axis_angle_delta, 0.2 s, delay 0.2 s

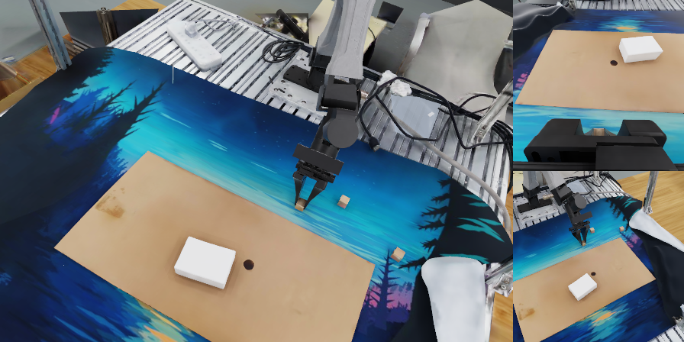R 403 139 19, 71 5 -70, 7 -100 0, 16. Camera 855 199 680, -57 -23 -79, -49 86 10

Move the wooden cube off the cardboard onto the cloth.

position: 0.0 0.0 0.1; rotation: -0.90 0.43 -0.06 0.4; gripper: 4.6
